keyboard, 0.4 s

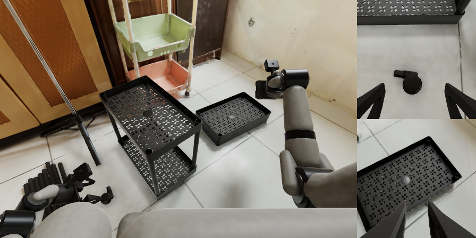R 339 451 594, 3 71 71, 100 0 -4, 26. L -296 617 253, 52 75 40, 61 0 -79, 71. Base. Camera 741, 0 71 70, 100 0 0

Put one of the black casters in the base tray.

L> d1 f24 w9 k2 e2 j3 B 0 0 -0.1
